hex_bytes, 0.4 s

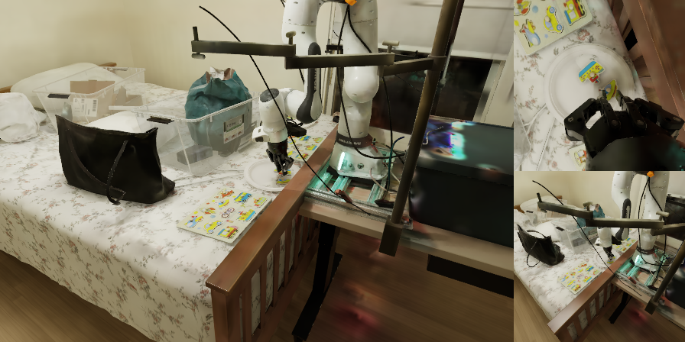R 103 659 1171, 17 97 19, 63 4 -77, 28. Camera 718, 0 49 87, 100 0 0

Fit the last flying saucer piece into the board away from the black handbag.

8017FC804800800800AD4
